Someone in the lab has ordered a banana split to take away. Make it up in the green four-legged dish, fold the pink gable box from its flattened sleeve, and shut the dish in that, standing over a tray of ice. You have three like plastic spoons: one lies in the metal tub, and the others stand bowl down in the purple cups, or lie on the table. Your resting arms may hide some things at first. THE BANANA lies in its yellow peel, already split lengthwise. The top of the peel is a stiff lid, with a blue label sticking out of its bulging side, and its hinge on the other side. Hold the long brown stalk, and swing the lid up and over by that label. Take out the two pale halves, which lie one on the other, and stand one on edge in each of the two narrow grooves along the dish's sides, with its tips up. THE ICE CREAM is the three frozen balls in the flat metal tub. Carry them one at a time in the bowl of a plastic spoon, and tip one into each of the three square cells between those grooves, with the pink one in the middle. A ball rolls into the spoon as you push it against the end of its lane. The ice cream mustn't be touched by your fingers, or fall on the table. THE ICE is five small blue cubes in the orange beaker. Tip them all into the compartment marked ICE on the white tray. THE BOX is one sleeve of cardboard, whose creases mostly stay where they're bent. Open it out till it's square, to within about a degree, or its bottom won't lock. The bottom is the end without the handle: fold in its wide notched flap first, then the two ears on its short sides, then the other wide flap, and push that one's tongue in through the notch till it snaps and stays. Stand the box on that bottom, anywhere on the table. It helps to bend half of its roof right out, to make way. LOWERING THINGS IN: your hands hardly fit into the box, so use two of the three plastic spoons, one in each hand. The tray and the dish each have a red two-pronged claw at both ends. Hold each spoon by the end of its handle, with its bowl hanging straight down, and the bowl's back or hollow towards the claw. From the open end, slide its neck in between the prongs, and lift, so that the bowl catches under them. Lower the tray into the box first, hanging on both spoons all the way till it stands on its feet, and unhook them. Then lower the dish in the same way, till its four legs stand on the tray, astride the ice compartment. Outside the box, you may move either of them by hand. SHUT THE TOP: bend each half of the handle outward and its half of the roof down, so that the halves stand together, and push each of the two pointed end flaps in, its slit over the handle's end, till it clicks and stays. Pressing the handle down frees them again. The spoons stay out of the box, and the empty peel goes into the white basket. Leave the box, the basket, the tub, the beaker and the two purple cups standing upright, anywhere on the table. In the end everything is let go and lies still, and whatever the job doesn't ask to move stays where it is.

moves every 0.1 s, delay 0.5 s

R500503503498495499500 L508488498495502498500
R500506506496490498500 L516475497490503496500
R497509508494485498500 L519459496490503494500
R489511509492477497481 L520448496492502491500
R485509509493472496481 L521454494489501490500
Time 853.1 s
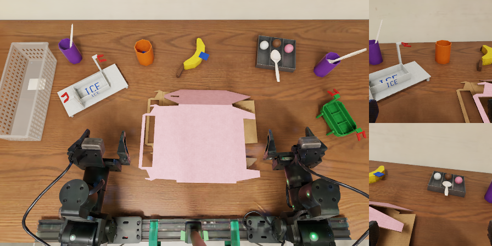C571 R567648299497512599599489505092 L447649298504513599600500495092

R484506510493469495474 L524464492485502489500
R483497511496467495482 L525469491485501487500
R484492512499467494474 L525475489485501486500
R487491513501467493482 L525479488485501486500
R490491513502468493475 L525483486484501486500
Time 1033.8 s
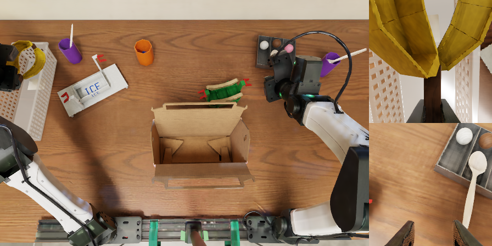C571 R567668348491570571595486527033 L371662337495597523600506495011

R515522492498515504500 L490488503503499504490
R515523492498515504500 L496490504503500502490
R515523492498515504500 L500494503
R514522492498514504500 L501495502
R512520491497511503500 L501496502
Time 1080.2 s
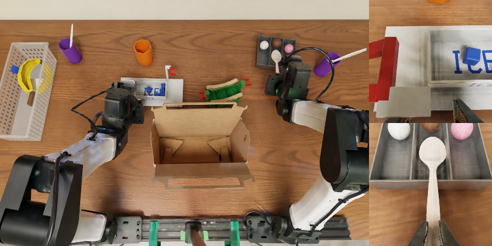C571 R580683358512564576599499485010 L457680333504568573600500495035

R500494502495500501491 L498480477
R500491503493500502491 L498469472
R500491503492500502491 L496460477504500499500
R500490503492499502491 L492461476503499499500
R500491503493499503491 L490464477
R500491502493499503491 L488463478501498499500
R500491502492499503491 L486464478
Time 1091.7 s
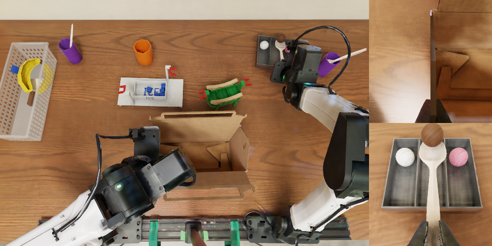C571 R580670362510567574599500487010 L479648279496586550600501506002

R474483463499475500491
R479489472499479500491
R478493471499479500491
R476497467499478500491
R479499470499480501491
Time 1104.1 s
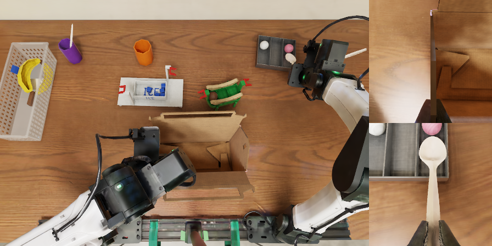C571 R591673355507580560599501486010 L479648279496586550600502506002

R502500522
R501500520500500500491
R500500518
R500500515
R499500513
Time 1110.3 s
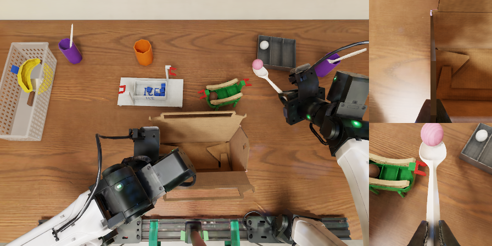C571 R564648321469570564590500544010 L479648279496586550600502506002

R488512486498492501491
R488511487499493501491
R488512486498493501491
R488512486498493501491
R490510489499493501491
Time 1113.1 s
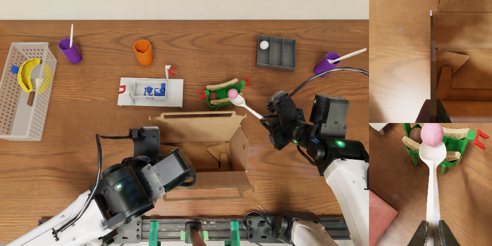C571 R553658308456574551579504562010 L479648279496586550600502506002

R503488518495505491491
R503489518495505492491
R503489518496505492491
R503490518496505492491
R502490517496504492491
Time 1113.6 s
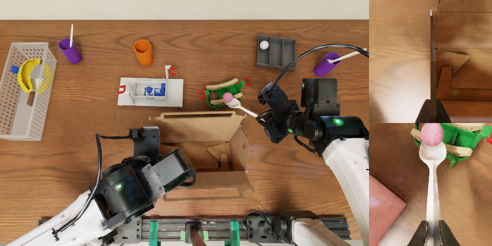C571 R550654309462584539577505564010 L479648279496586550600502506002

R502490517496504492491
R502490517496504492491
R502490517496504492491
R501491518496504492491
R501492518497504493491
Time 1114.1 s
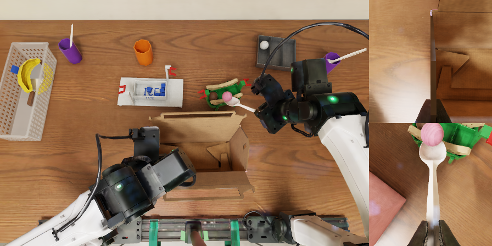C571 R549652311470591530577505564010 L479648279496586550600502506002

R501493517497504493491
R501493516497504493491
R501493517497504493491
R501493517497504492491
R501493517497504492491
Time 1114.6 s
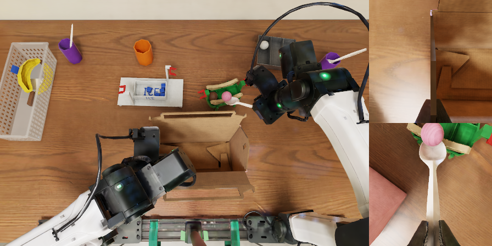C571 R547649314477595520577505564010 L479648279496586550600502506002

R502496515499504494491
R503497513501504496491
R505498510502504497491
R504498510502503497491
R504498509501503497491
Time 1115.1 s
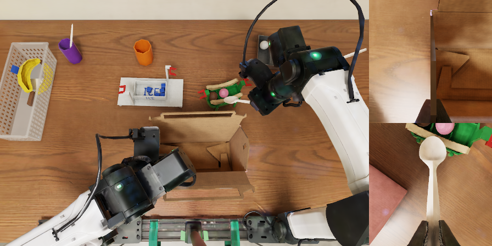C571 R546647316484598511577505563010 L479648279496586550600502506002

R504498509501503497491
R503499507501502498491
R502500504
R501500502
R501500502
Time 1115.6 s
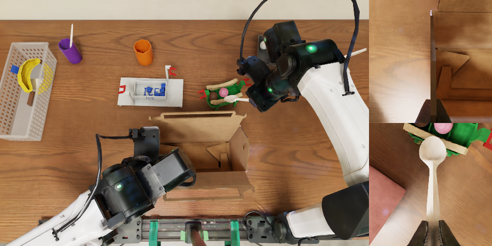C571 R546647318486598511578504562010 L479648279496586550600502506002

hold
hold
hold
hold
R501478502501501500491
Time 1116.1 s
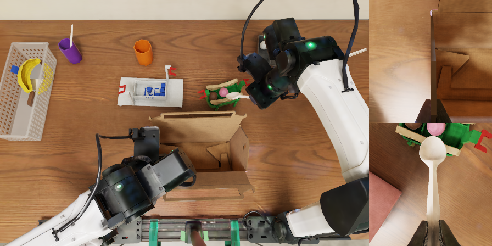C571 R546647319488599512579502561010 L479648279496586550600502506002

R501457503
R509463515506507502491
R517483527511514503491
R524506529510518504491
R528516527508520504491
R528525521506520504491
R527526519506520504491
R520520509503515503491
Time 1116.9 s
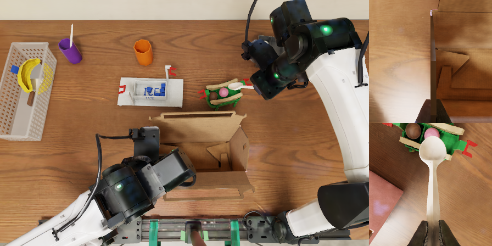C571 R547636323488598518581500559010 L479648279496586550600502506002

R519521507504515503491
R519524512506515503491
R519523508504514503491
R520525508504515503491
R520528511505515503491
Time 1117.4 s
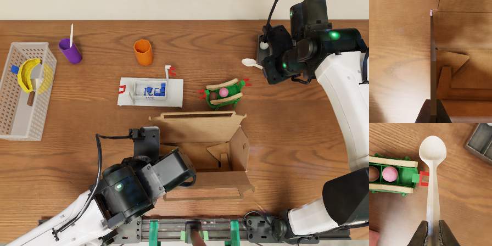C571 R556642338489593536593497537010 L479648279496586550600502506002

R520533508503515503491
R515528500499511502491
R513529499498509502491
R512526501499508501491
R513526501499508501491
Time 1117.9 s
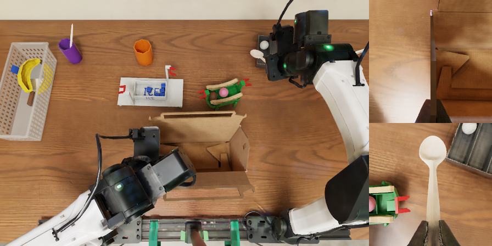C571 R563650348492586551598498519010 L479648279496586550600502506002

R512526498498508501491
R511523497498507501491
R510521496498506501491
R509520496498505501491
R508521496498505501491
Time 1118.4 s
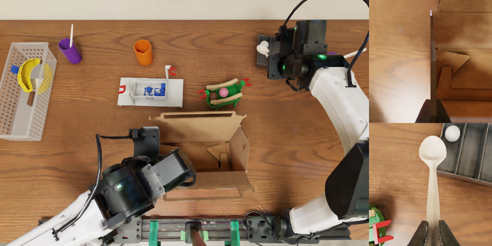C571 R566656353495583556600499509010 L479648279496586550600502506002

R508521496498505500491
R508520495497504500491
R508517493497504500491
R507515492497503500491
R506513492497502500491
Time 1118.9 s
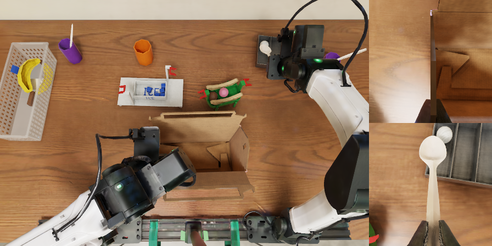C571 R568660355498581558600501503010 L479648279496586550600502506002

R505513492497502500491
R505512492497502500491
R505513492497502500491
R504510493497501500491
R502505496
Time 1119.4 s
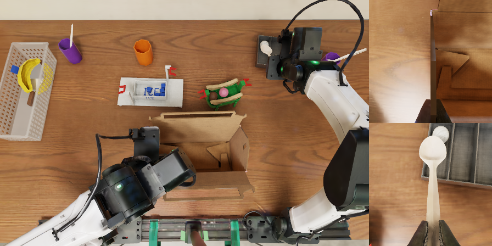C571 R569662356499581559600501501010 L479648279496586550600502506002

R501502498
R500502499
hold
hold
hold
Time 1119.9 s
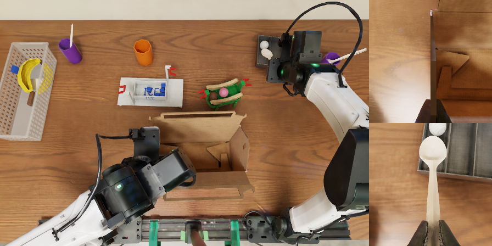C571 R570665354499582557600501499010 L479648279496586550600502506002

R498506502499503500491
R495511504499506500491
R495517507500506500491
R497519510501504500491
R496522508502502500491
R496524506503500500491
R497518508
R499513511
R500506516500500499491
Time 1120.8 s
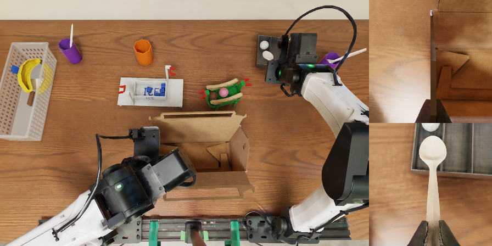C571 R571669356503582557600501494010 L479648279496586550600502506002

R500500522
R501500522
R501500523
R501499520
R502499518
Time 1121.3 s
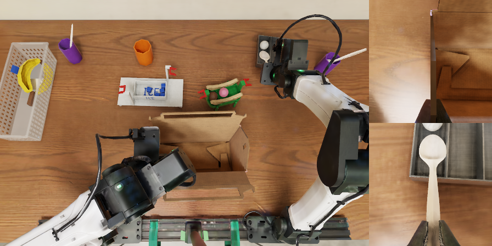C571 R571676360503580559600501493010 L479648279496586550600502506002

R502499514
R502499512
R501502506504499500491
R500504502507499499491
R499508496508499499491
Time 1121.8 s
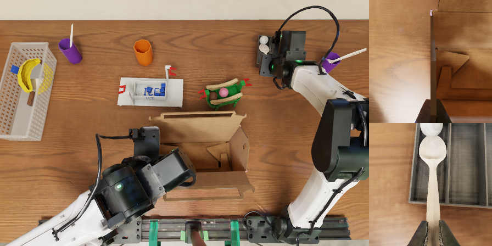C571 R571676368503580560600501493010 L479648279496586550600502506002

R498507492508499499491
R498503491508499499491
R497502490508499498491
R497502489508499498491
R497501489508499498491
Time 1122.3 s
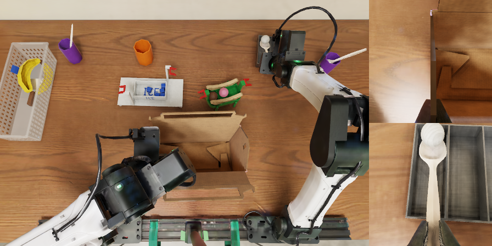C571 R572678371504576565600502492010 L479648279496586550600502506002

R497488490505499498491
R497474492
R498463495
R498455499503499498491
R498458504505499498491
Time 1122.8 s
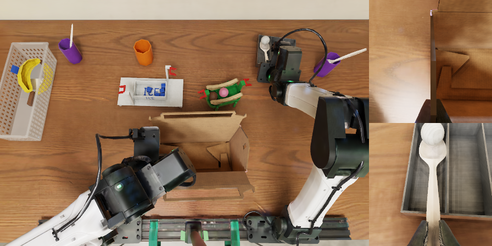C571 R572683369504566575600503492010 L479648279496586550600502506002

R499462509507499498491
R499467511508500498491
R499469511508500498491
R499469511508499498491
R499469511507500498491
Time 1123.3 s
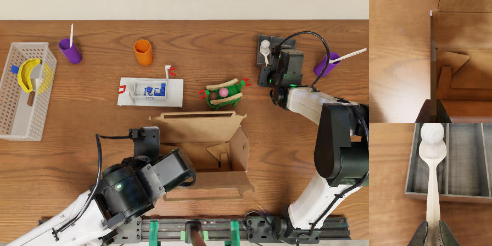C571 R571680364503569572600502493010 L479648279496586550600502506002

R499471511507500498491
R499479508505499499491
R499492503
R498501500
R498502500
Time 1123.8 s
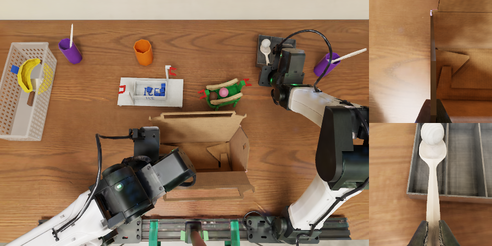C571 R572678364504568573600502493010 L479648279496586550600502506002

R498502500
R498502500
R498502500
R499502500
R499502500
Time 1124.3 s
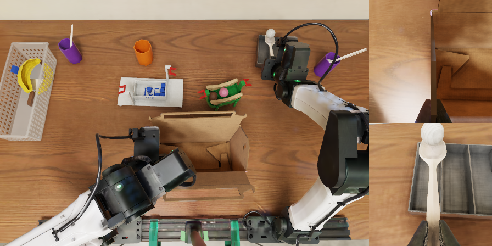C571 R572671366506564577600501492010 L479648279496586550600502506002

R499502500
R500502500
R500502500
R498487495
R496472490499498500491
R494457483501496500491
R491445480504493500491
R488451474504492500491
R486465468501491499491
R488486472499492499491
R487498467496491499491
R486503460494490500491
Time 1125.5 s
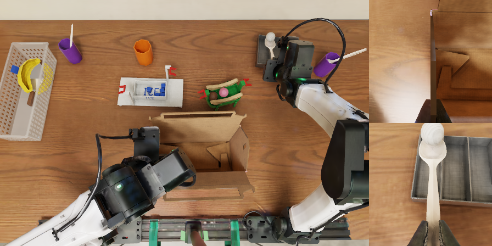C571 R571663361503567574600500495010 L479648279496586550600502506002

R487503465495492500491
R485497466498491500491
R484500461497490500491
R486506465496491500491
R486505465497491500491
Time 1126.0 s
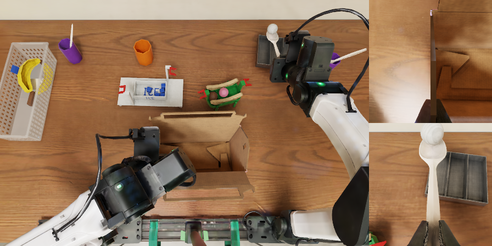C571 R568650352498566575600500503010 L479648279496586550600502506002

R485507460495490500491
R486510464495491499491
R485508465497491500491
R485513461496490500491
R487516464495491500491
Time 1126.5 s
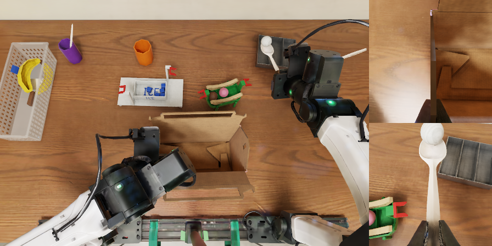C571 R564645338490567574599500514010 L479648279496586550600502506002

R487516466496491500491
R487519467495491500491
R489520471495493500491
R490521477496494500491
R491524479496494500491
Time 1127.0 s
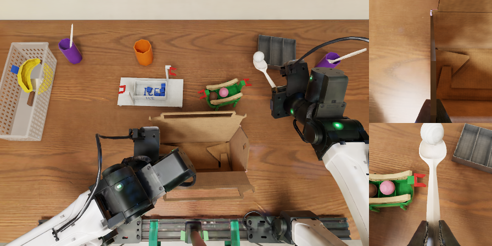C571 R560645325483569570597500523010 L479648279496586550600502506002

R492525479495495500491
R494520484496496500491
R495519486496496500491
R495520486496497500491
R495521485495497500491
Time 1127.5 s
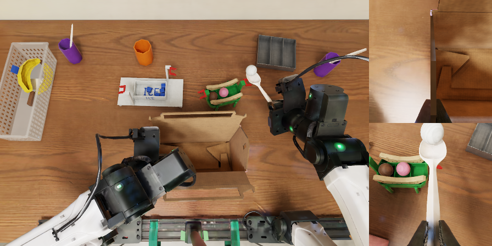C571 R556647315478570568595500531010 L479648279496586550600502506002

R495520486496497500491
R496518489496498500491
R496519488496497500491
R496519488496497500491
R496518488496497500491
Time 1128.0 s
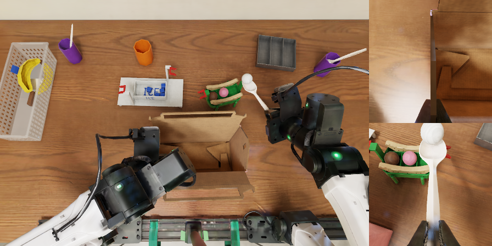C571 R555650311475571566594500535010 L479648279496586550600502506002

R497516491496498500491
R497515492497498500491
R497515492496499500491
R497515493496499500491
R498514493497499500491
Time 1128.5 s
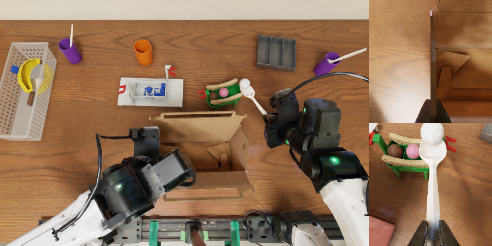C571 R554652309475572565593500536010 L479648279496586550600502506002

R499511495
R499506497
hold
hold
hold
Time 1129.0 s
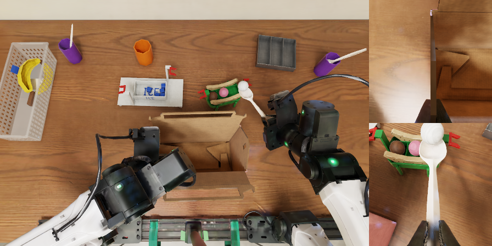C571 R554654308474573564593500538010 L479648279496586550600502506002

hold
R499497503496500499491
R498494505492500498491
R498488510490500496491
R498480516493501495491
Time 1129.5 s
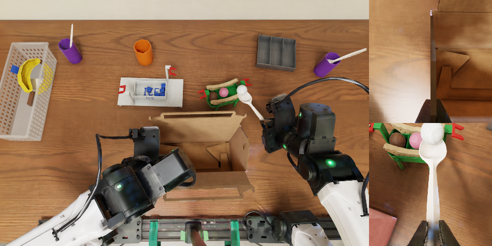C571 R554656307474574563593501538010 L479648279496586550600502506002

R500479517493502494491
R501481516492502494491
R502484516493503494491
R502486516495503495491
R502488514495503495491
R502488514494503495491
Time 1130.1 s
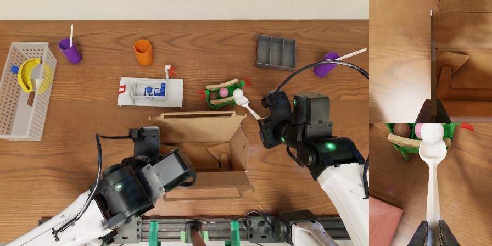C571 R552655307475582551592504540010 L479648279496586550600502506002

R501488515494503495491
R501488515494503495491
R501489514494503495491
R501489514494503495491
R501489515494503495491
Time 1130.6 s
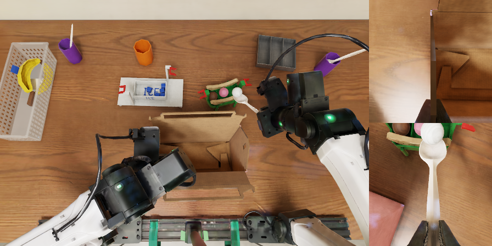C571 R551651310480590538591503540010 L479648279496586550600502506002

R501490515495503495491
R501491515495503495491
R501492513495503495491
R501492514495503495491
R501492513495503495491
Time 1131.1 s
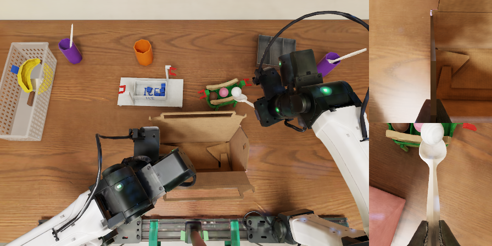C571 R550649313484595528591503540010 L479648279496586550600502506002

R501493514495502495491
R501493514495502495491
R502495512497502496491
R503497509499503497491
R503498506500503497491
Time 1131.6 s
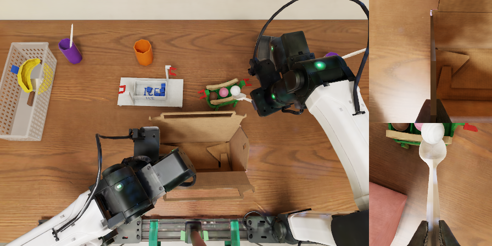C571 R548646316488598518592504540010 L479648279496586550600502506002

R503497505500502497491
R503498505500502497491
R504498505500502498491
R503499504
R502500502
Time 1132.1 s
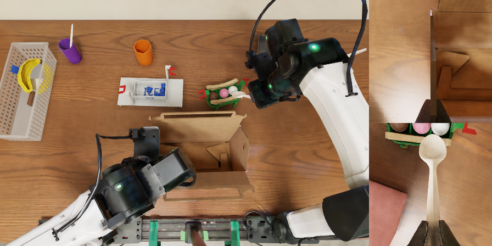C571 R548645318490599513592504540010 L479648279496586550600502506002

R502499502
hold
hold
hold
hold
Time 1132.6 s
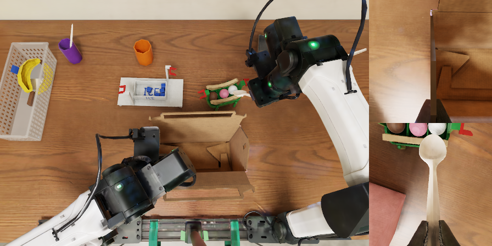C571 R548645319492599513592502539010 L479648279496586550600502506002

R502480497501501500491
R504460495502502500491
R511469511510506501491
R519490527516509502491
R520504519511509501491
R523511512508509500491
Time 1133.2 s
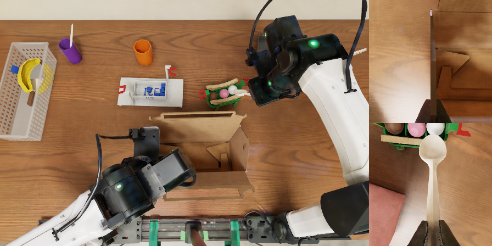C571 R548644319493599512592502538010 L479648279496586550600502506002

R522512517511510501491
R521510514510509501491
R523514512509510501491
R523516515512510502491
R522514512511509501491
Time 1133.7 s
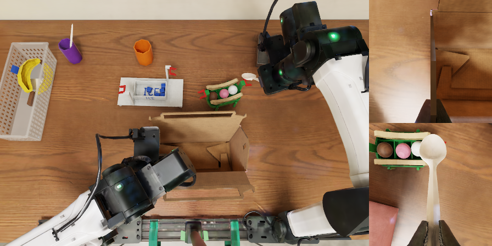C571 R553638326493596526595499531010 L479648279496586550600502506002

R522518510509510501491
R521520514511510501491
R521521513510510502491
R522525511508510502491
R522528513509510502491
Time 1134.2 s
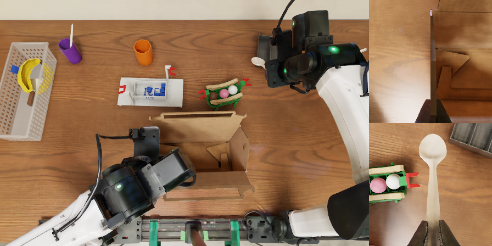C571 R560644338495590543598497518010 L479648279496586550600502506002

R522533513508510502491
R522542511505510502491
R521545510504510502491
R520543509504510502491
R515533502502507501491
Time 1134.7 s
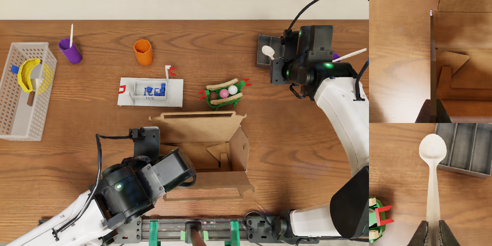C571 R568651348499580560600497506010 L479648279496586550600502506002

R512529499501506501491
R511526499501505501491
R510526499501505501491
R510527497499504501491
R508524496499504501491
